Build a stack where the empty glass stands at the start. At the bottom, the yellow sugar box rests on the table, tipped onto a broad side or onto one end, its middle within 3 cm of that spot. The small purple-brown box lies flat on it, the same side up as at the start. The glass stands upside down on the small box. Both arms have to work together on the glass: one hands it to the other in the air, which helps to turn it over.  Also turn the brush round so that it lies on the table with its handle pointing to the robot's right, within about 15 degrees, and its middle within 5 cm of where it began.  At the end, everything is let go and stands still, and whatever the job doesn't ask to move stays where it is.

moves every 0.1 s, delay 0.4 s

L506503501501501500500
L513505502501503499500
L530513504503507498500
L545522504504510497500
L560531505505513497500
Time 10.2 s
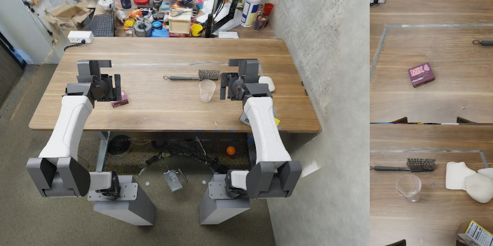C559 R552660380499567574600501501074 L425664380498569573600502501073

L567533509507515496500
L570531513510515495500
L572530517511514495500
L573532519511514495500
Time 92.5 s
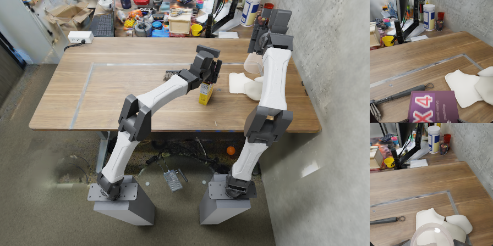C559 R581636419517553583598501479059 L533669422542539582590497456058

R500502500 L501510501498499501517
R500503499 L501509501499499501517
R500503499 L500508500
R500503500 L500508500
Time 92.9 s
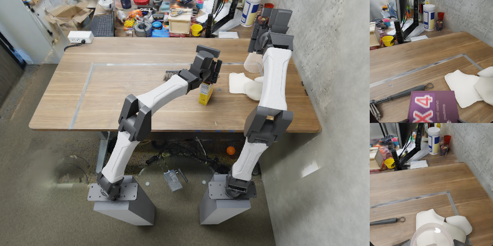C559 R581635419517553583598501479059 L533669422542539582590497456058

R500503500 L499507499
R500503500 L499505499
R500502500 L497499496
R500502500 L496494492
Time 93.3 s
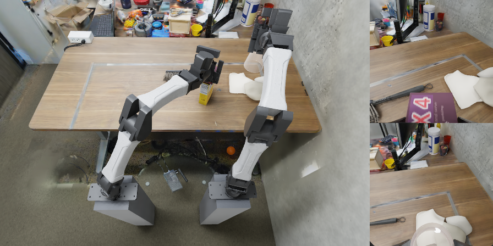C559 R581635419517553583598501479059 L533670422542539582590496456075

R500502500 L491484483
R500502500 L485475474
L479459467
L478441463502500498500
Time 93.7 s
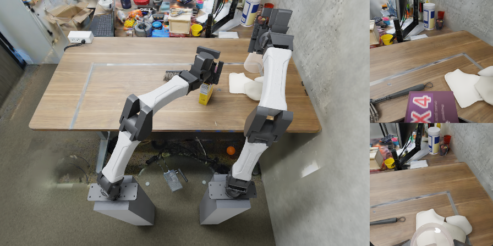C559 R581635419517553583598501479059 L533671422542539582590496456075

L467435464505502496500
L453442466505503497500
R496501501 L436460473505505499500
R491501501500499500490 L428471484506507499500
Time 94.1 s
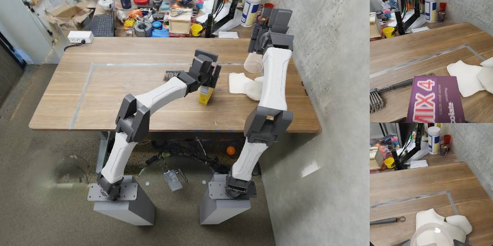C559 R581635419517553583598501479059 L529670416540544580590498456075

R478501502500495500490 L423477491507508499500
R468500502500493500490 L425477491508510499500
R452498503500489500490 L432473488509512499500
R443493502501487500490 L438471484509514498500
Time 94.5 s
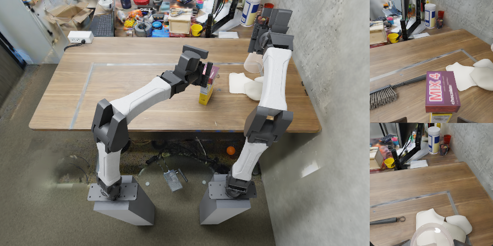C559 R581635419517553583598501479059 L512659406543541580589497454075

R439490501502487500490 L450472484509514499500
R440489499502487500490 L459477484508514499500
R442489498502487500490 L476483485507513500500
R443488497502487501490 L486489485505511500500
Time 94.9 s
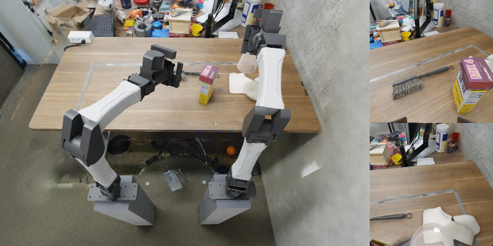C559 R569637421509554583599501488059 L484657405545540580588498452075

R445487498503488501490 L497491486504509500500
R445487500503488501490 L501490488504507500500
R459495501505491501490 L502489489504505500500
R472506503506494501490 L500489491504503500500
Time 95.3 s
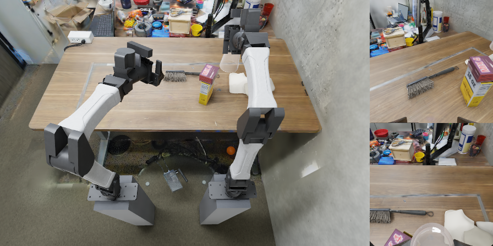C559 R549637421496555583600501504059 L471653404550536579585498447075

R487513503505498501490 L499489491504503500500
R496508503506500501490 L499489492504502500500
R498491505509500501490 L499489493504502500500
R498480505510500502490 L499492497
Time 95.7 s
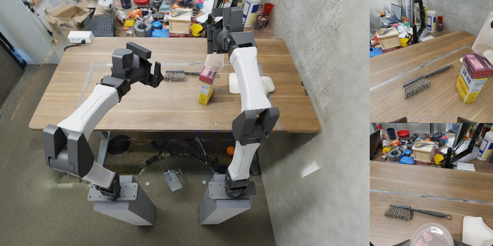C559 R533637420485553583599501517059 L472653403554536576582498443075

R498481504508500502490 L500498499
R498484503507500501490 L500503501
R498486502506500501490 L499504501
R498487501505500501490 L500502501
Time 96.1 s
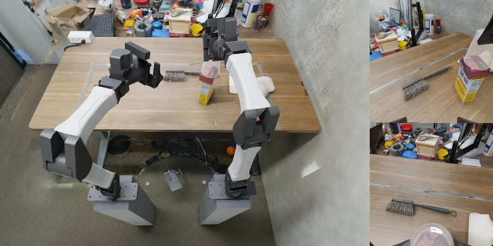C559 R533643420485554583599501517059 L472650400556533576581500441075

R498488501504500501490
R499492500503500501490
R499496500
hold
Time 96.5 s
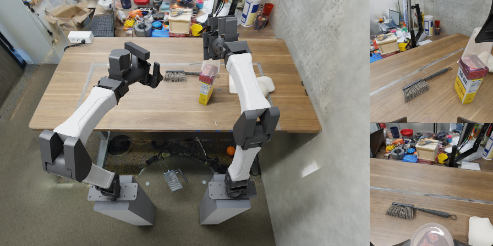C559 R532641421485551585599501517059 L472650400556533576581501441075

hold
R500503500
R500504500
R500503500
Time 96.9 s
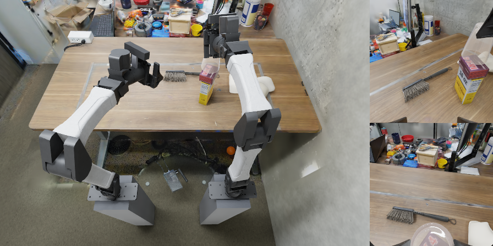C559 R532638421485548586599501517059 L472650400556533576581501441075

R500503500
R500503500
R500503500
R500503500
R500503500
R500507499498500499490
R499512498497500499490
R500515498496500499490
R501515498496500499490
R501510499497500499490
R500509499
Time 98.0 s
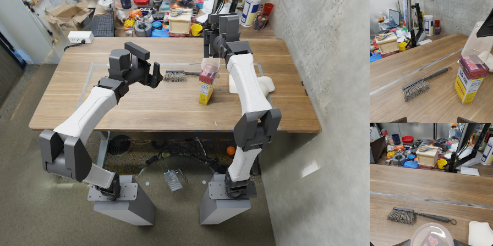C559 R532639421485549586599501517059 L472650400556533576581500441075

R500508500497500499490
R501509500
R501506500
R501506501
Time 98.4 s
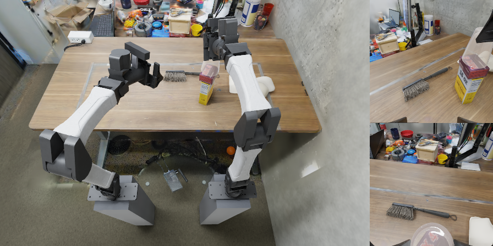C559 R533643420485551585599501517059 L472650400556533576581500441075

R500506500
R501506500
R501506500498500500516
R501506501498500500516
R500506500498500500516
R499506500
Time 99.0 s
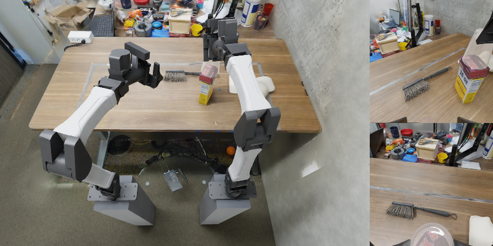C559 R533643420485552584599501517059 L472650400555533576581501441075

R500508499
R500507499
R501506496
R501504494
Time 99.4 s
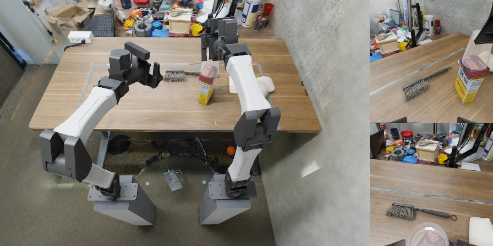C559 R532643421485551585599501517074 L472650400555533576581501441075

R502498487
R502492481
R503484472
R505475465
R506469456
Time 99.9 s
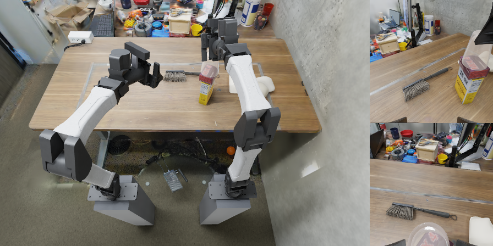C559 R533643420485552584599501517074 L472650400555533576581501441075

R507469451
R506475453
R506485457
R504497467496500499500
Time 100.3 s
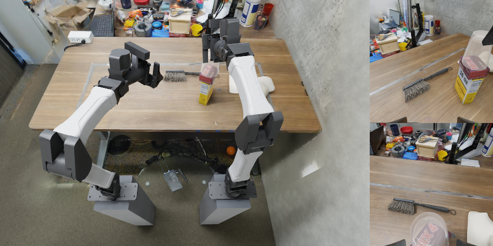C559 R534638413485553584599501517074 L472650400555533576581501441075

R503504476495500499500
R502509484495500499500
R502510489495500499500
R502509491496500499500
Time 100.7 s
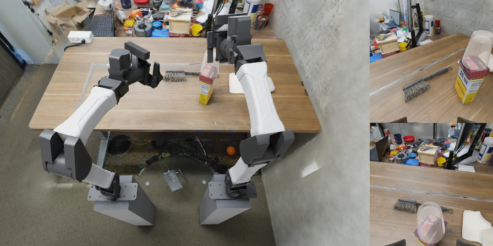C559 R536628401485549586599501517074 L472650400555533576581501441075

R502507492496500499500
R501506493497500499500
R501505493
R501504494
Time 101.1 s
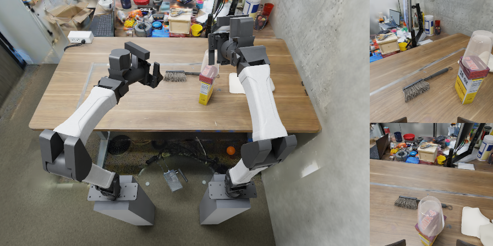C559 R536628399485550585599501517074 L472650400555533576581501441075

R501502496
R501501498
hold
hold
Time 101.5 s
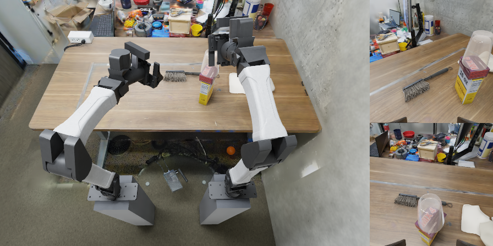C559 R536630398485552584599501517074 L472650400555533576581501441075

hold
hold
hold
hold
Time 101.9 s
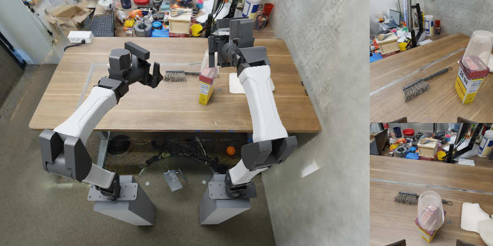C559 R536630397485553584599501517074 L472650400555533576581501441075

hold
hold
hold
hold
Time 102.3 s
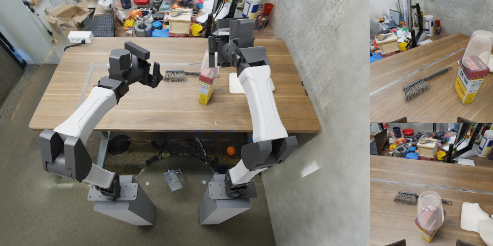C559 R537630397485553584599501517074 L472650400555533576581501441075

hold
hold
hold
hold
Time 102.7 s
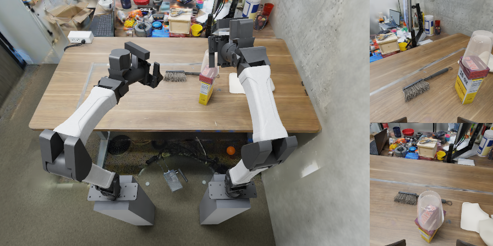C559 R537630397485553584599501516074 L472650400555533576581501441075

done
